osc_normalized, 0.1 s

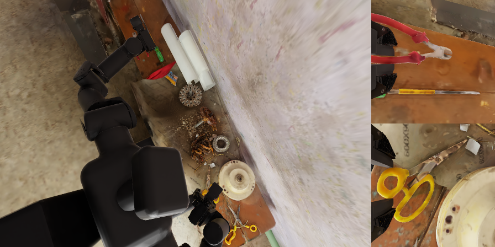R 182 -191 39, 22 -1 -98, 41 -91 10, 51. L 231 739 68, -4 49 -87, 99 11 1, 13. Camera 164 18 1130, 8 17 -98, 90 -43 0

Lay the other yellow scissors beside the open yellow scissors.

[0.003, -0.001, 0.001, 0.000, 0.000, 0.000, 0.73, 0.000, 0.000, 0.000, 0.000, 0.000, 0.000, 1.00]
